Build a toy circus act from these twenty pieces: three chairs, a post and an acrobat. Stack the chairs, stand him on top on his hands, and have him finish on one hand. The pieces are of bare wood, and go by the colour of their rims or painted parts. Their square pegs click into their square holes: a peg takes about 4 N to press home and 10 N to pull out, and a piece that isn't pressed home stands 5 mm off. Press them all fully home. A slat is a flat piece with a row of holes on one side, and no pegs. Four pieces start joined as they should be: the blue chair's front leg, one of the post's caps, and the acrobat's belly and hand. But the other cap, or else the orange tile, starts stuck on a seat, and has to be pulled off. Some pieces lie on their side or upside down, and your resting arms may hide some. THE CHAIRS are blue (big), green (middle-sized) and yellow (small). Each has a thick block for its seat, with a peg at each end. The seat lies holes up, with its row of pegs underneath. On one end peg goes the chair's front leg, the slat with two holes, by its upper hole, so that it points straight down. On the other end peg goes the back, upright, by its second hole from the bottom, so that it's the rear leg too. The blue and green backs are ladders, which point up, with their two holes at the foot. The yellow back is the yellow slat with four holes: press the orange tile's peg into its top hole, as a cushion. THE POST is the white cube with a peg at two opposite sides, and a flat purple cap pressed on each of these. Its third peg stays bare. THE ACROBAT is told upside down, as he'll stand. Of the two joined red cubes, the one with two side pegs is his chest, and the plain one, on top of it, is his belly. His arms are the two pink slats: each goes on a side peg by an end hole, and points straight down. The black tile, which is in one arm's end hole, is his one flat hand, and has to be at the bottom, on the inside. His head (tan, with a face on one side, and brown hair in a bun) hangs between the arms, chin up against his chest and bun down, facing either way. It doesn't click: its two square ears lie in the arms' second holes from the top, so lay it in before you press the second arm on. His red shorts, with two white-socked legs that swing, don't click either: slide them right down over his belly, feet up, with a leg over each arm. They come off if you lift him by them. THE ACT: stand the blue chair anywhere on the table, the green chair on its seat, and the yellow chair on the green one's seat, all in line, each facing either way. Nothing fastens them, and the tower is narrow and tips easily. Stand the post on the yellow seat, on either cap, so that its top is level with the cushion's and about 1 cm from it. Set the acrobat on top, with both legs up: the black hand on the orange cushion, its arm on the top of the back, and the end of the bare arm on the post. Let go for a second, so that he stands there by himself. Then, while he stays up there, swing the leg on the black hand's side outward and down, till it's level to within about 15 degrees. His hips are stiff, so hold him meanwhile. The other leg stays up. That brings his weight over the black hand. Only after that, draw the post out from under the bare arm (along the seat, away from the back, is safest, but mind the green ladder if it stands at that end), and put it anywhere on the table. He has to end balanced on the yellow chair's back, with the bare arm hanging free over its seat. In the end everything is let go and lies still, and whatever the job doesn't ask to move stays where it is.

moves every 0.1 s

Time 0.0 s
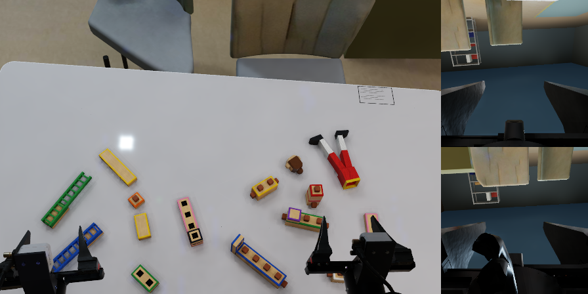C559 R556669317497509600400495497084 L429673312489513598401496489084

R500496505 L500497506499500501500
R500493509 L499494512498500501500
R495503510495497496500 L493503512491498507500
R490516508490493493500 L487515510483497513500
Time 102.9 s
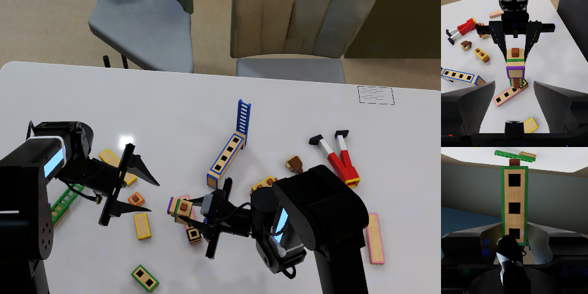C559 R480709336404512526475512404031 L467701338578562490476515404054

R499495500 L505502497497499498500
R499497500 L502499498498499498500
L502499497498500498500
L502499497
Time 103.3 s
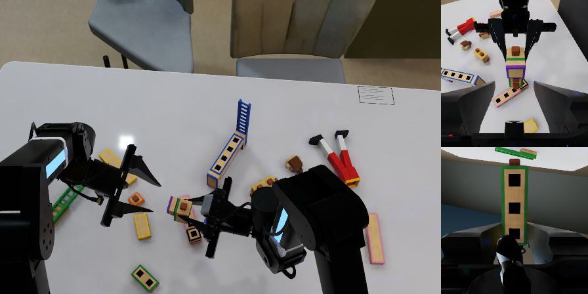C559 R480708336404511526475513404031 L467701338578562491476515404054

L502499497498500498500
L502500497
L501500498
L500501498
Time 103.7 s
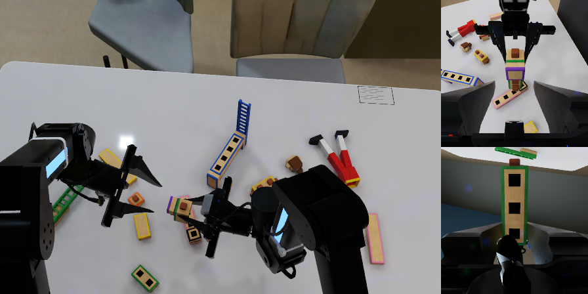C559 R480708336404511526475514404031 L468701338579561490477514404054

hold
hold
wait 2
L506504499
L511508498
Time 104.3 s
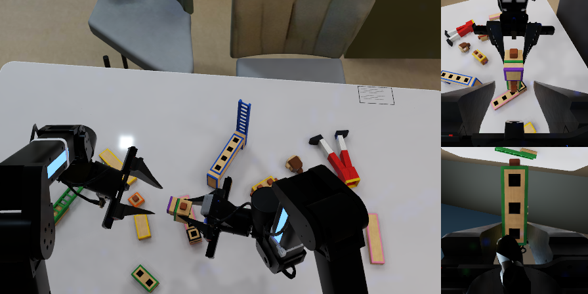C559 R480708336404511526475514404031 L468701337579560490477514404054

L512508499
L510506501
L508505502
L507504501
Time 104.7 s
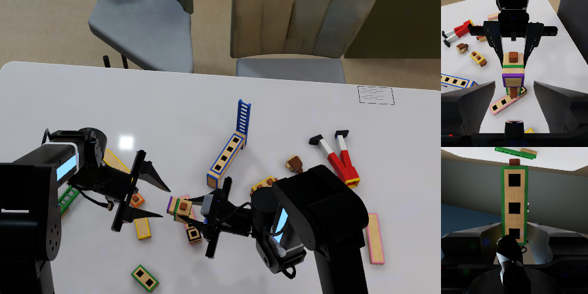C559 R480708336404511526475514404031 L472704337579560489476514404054

L507504501
L507504501
L507504501
L505504501
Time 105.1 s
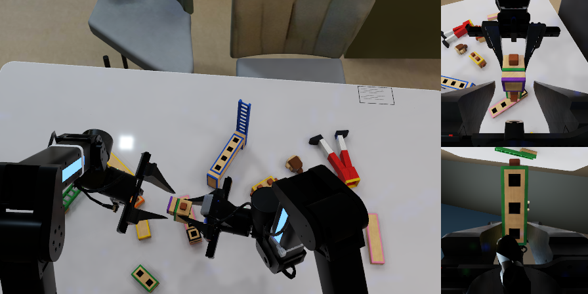C559 R480708336404511526475514404031 L475706336579560489476514404054

L503502501500500500460
L501501501500500500460
L501500501500500500460
L501500501500500500470
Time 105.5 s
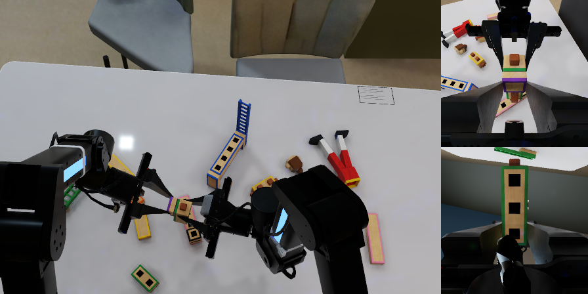C559 R480708336404511526476514404031 L475706336579560489477513404030

L501500501501500500470
L501500501501500500470
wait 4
R504503500498501499490 L495501503501499502490
R507507501496502498490 L489503507502498505490
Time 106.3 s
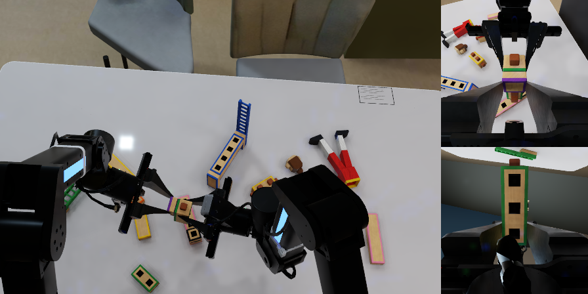C559 R480709336404511526476514404031 L475706336579560490477514404030

R509509502496503498490 L485504508502501506490
R509511501495503498490 L481505509502504506490
R510513500494503497490 L478507510504501511490
R511514499493503497490 L475508510506497515490
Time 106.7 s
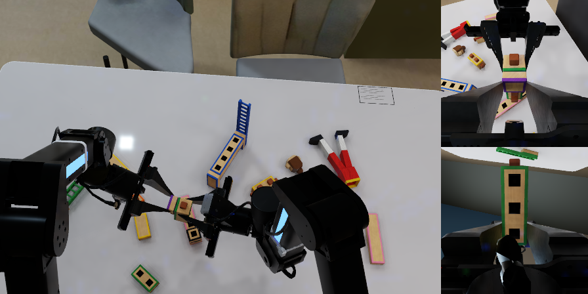C559 R480709337404512527475513404031 L475706337578562487473513405030

R511514499494503497490 L475508511507492515490
R510512500494503497490 L477507512507489511490
R503504501 L494501505502492498490
L500500502499495493490
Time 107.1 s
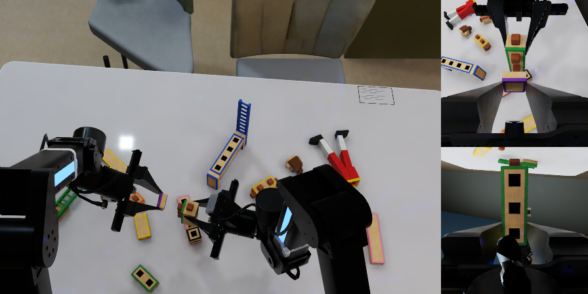C559 R483712337406516529472509404031 L469708340573568498482517403030

L500498501498501492490
L500499499497505493490
L499499498499505499490
L497499498501502505490
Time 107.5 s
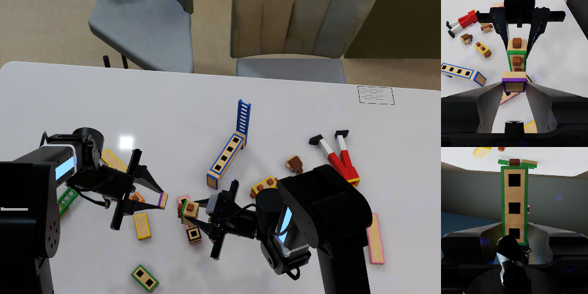C559 R483712337406516529472508404031 L470708340576564494480516403031

L496500500501501506490
L497500500501500503490
L497500500
L498500500
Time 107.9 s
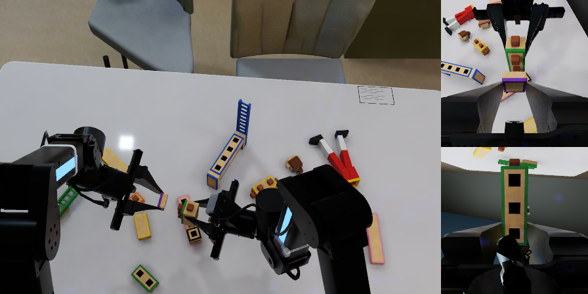C559 R483712337406516529472508404031 L469708340574567494479516404030

L498499501
L498499501
L498499500
L498499500
hold
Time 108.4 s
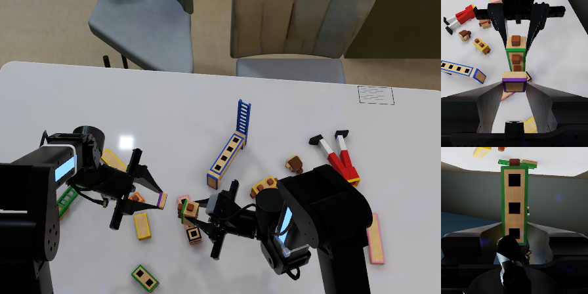C559 R483712337406516529472508404031 L469708340574567495479516404031

hold
hold
hold
R502500500 L499503502501502504490
R505500500 L499506504502503507490
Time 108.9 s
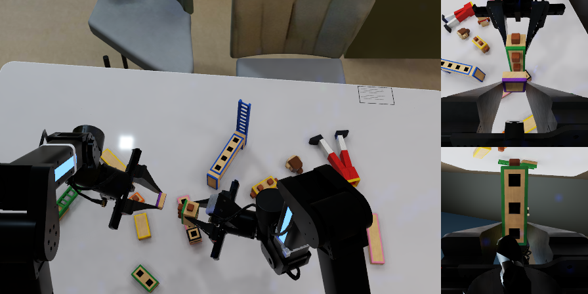C559 R483712337406516529472508404031 L468708340573568495478516404031

R511500500 L498515510505507515490
R515500499 L497523515507510522490
R516499498500498500490 L496528517509512526490
R517499497 L494529517510511527490
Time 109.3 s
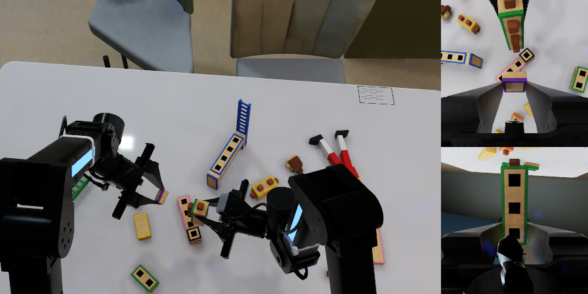C559 R489712338406517530471508405031 L467716346549587494461516409031

R517500497 L493529519512510528490
R518500497 L492529522513510528490
R517500497 L493529523514510528490
R517499496 L492529523515509528490
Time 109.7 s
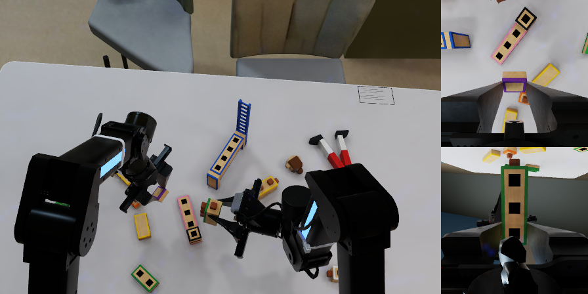C559 R497712338406517530471508405031 L465726352515599503444511418031

R517500496 L492528524516508528490
R517499496 L492527526517507527490
R517499496 L492528526519507527490
R517499496 L493528526519506527490
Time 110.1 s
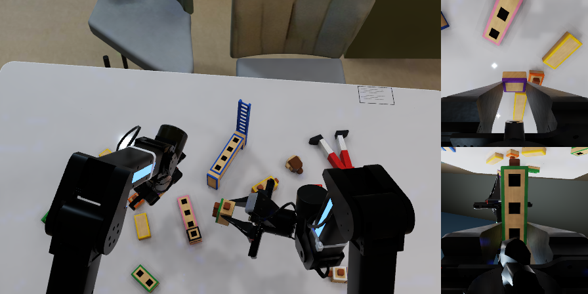C559 R503712338406517530471509405031 L463735359486597519434505425031

R515500497 L494529522517504522490
R512500496 L494530518514503517490
R507500496 L496523513509501510490
R504499496500498502490 L498517507504500505490
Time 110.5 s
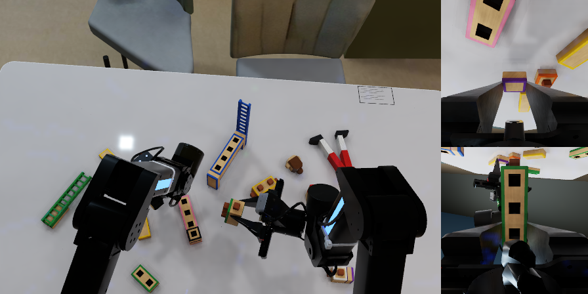C559 R508713337406517530471509405031 L460747365465587534429499429031

R501499497 L500508505503500502490
R500499498 L500504503
R500500497 L500503502
R500500497 L499503500
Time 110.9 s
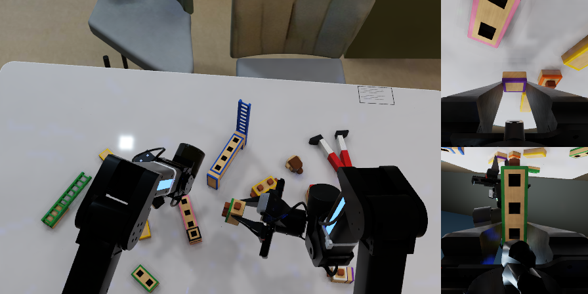C559 R508712337406516529472509405031 L461747366465587536429500429031

R500500497 L499503500
L500502500
hold
hold
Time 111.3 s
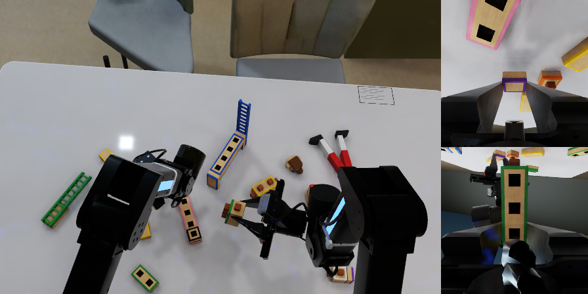C559 R508712337405516529473509404031 L461748366464586536429500429031

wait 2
L500504500
L500507500
L500508500
L501507501
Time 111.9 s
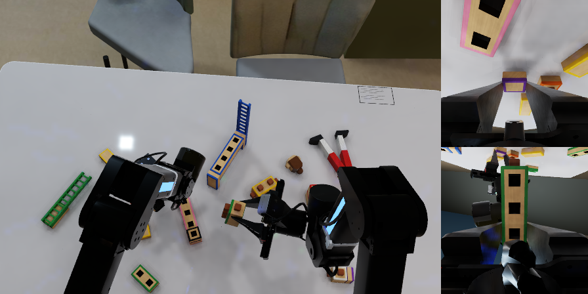C559 R508712337405516528473509404031 L460751365464586536429499429031

L502506502
L502506502
L502504501
L501501501
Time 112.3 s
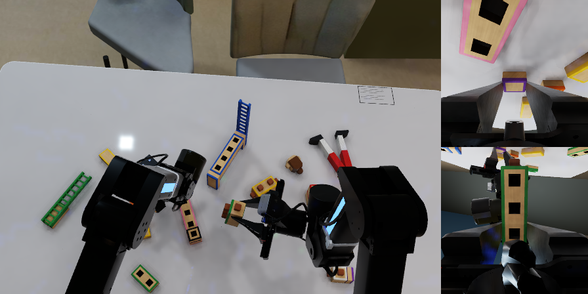C559 R508712337405516528473509404031 L460752365463586536429499430031

hold
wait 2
L501501500500500498518
L501501500500500498518
L500501500499500499514
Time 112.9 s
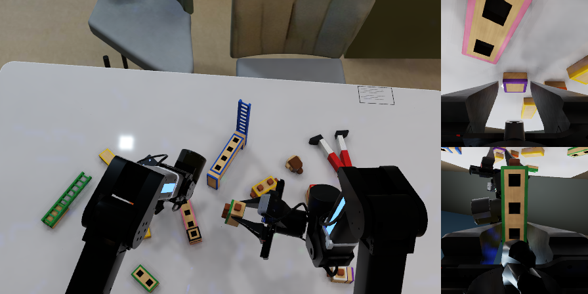C559 R508712337405516528473509404031 L461753366464586537429501430046

hold
hold
hold
hold
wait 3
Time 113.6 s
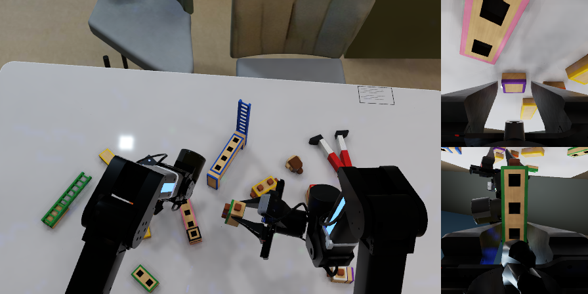C559 R508712337405516528473509404031 L461753366464586536429500429047

hold
L502492498
L503484496
L502480484503491491500
L501480474505483483500
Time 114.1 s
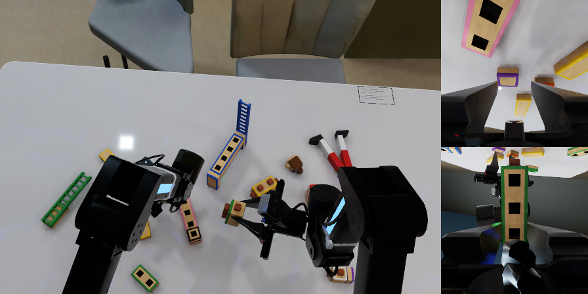C559 R508712337405516528473509404031 L461748360467588534434504425047

L499486469506477478535
L498490470506475477535
L498493471506474476521
L498494472506474476500
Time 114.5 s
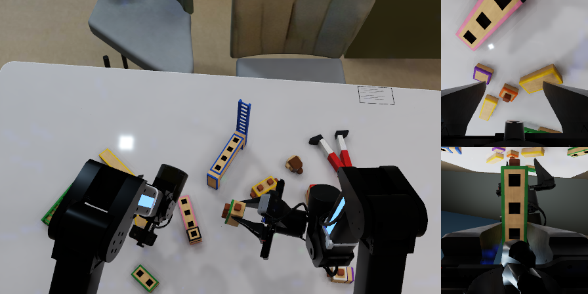C559 R508712337405516528473509404031 L459745347482593531465524409081

L498494472505474476500
L498493472504474476500
L498493472503474476500
L498493471503475476500
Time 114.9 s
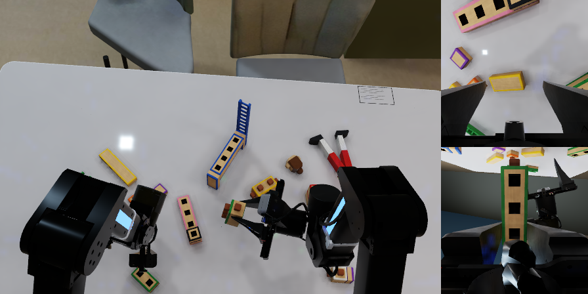C559 R508712337405516528473509404031 L457744333498595531505532405081

L498493471502475476500
L498493471501475476500
L498493472499475476500
L498493471498475476500
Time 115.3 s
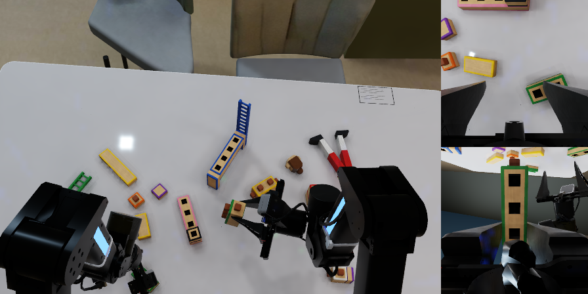C559 R508712337405516528473509404031 L456743322513594533540525412081

L498494470498475476500
L498496470497476475500
L500500478498480479500
L502504483498484482500
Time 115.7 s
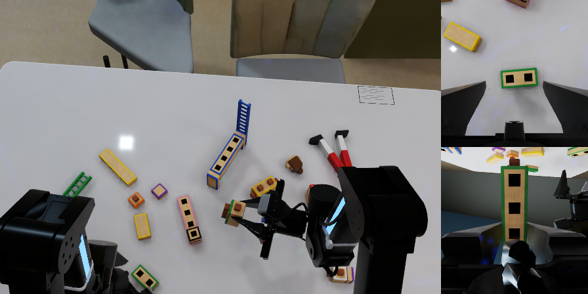C559 R508712337405516528473509404031 L454743309528589535570506429081

L504507494500491489500
L505508502501496495500
L504504504
L502500500
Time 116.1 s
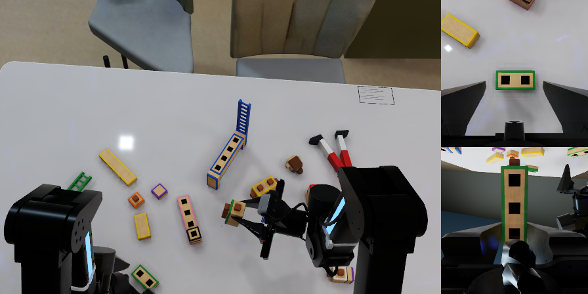C559 R508712337405516528473509404031 L456746309533587538576500435081

L501499498
L501499497
L501499497
L501499498
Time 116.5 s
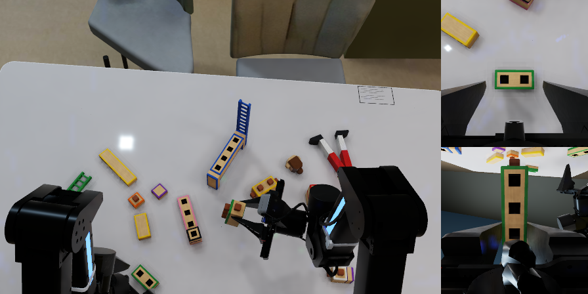C559 R508712337405516528473509404031 L456746308533587538576500435081

hold
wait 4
L501505501
L502510502
L502511502
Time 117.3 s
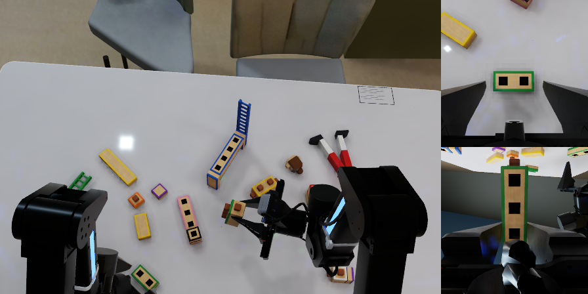C559 R508712337405516528473509404031 L457748309533586538576500435081

L501509502
L501507501
L501507500
L501508500
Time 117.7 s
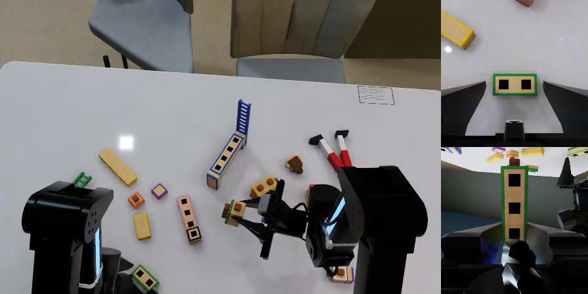C559 R508712337405516528473509404031 L457750310533586538576500435081

L501508500
L501507500
L500504499500501500460
L500502499500501500460
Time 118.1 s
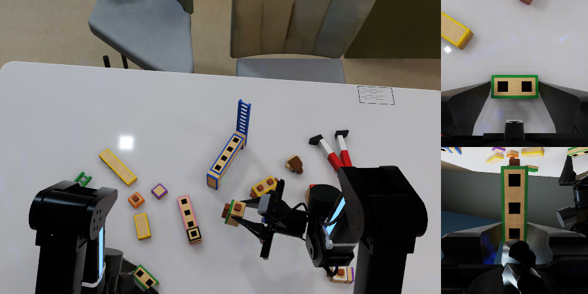C559 R508712337405516528473509404031 L457752310533586538575500434065

L499501499500500500460
L499501499500500500460
L499501499500500500460
L499501498499500500460
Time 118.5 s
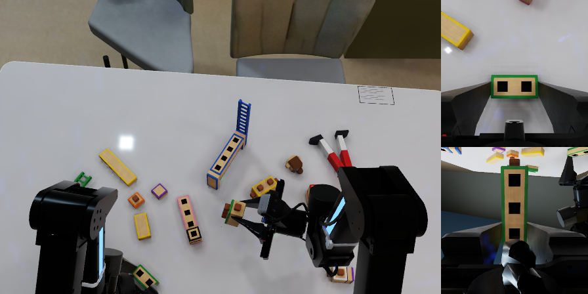C559 R508712337405516528473509404031 L457752310533586539575500434063

hold
L499501498
L499501498
L500501499
L500493499
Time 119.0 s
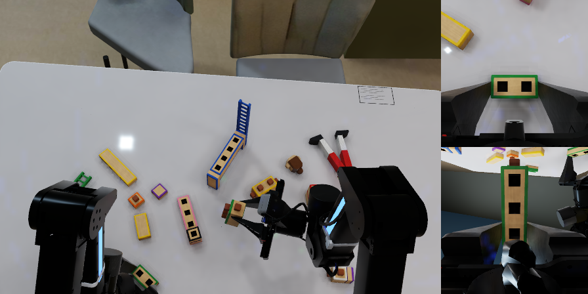C559 R508712337405516528473509404031 L457752310534586539575500434063

L500484499
L491477504501503510490
L482475508501506520490
L475484507499509529490
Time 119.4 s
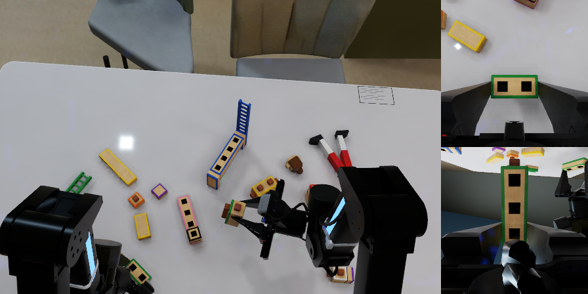C559 R508712337405516528473509404031 L454744311525589538573509432063

L472494504497511532490
L470499503495512533490
L471499505495513533490
L472498507494514532490
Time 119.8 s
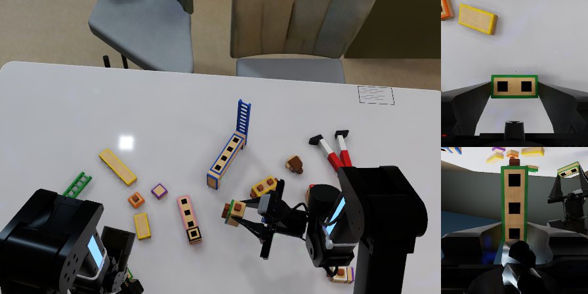C559 R508712337405516528473509404031 L444743313492595531554530421063

L472497507494514532490
L471498506492514531490
L472498506491515531490
L473497507490515531490
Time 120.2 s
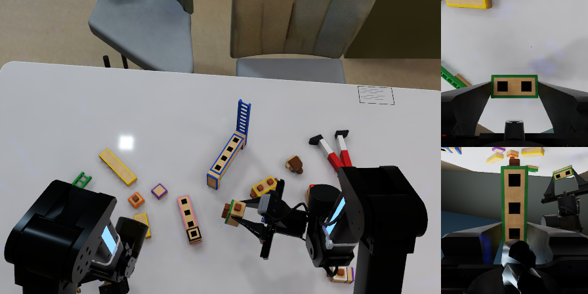C559 R508712337405516528473509404031 L433743316458588524522535409063

L473496508489515531490
L473495508488515531490
L473495508488515531490
L474497507487515530490
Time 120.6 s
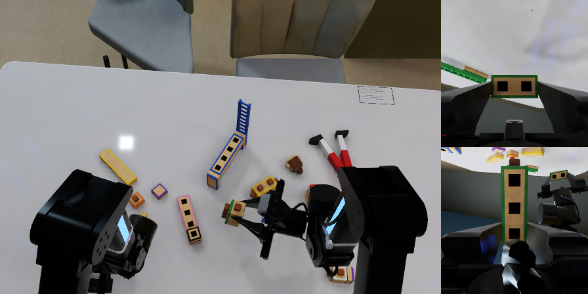C559 R508712337405516528473509404031 L423743318433571521493522403063

L475498508487514530490
L479501508489512526490
L483504507491510522490
L491507506495506513490
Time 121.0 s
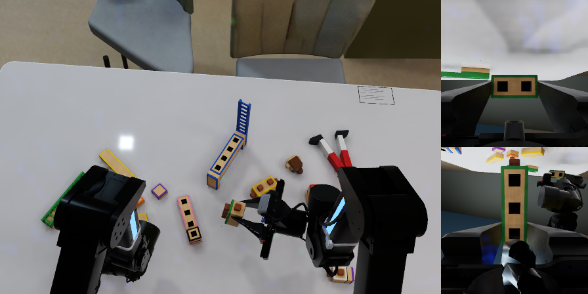C559 R508712337405516528473509404031 L416745319418553521475501403063

L496509505499502505490
L499505504
L499501503
L500499503
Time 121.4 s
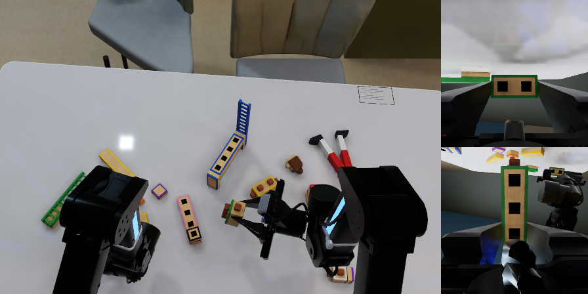C559 R508712337405516528473509404031 L416747320417552522474499403063

L500499502
L500498502
L499498502
L499499501
L500499501
hold
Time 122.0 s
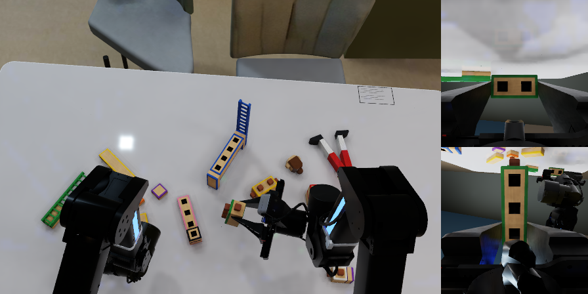C559 R508712337405516528473509404031 L415747320417551522474500403063

hold
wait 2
L500504500
L500507500
L500508500
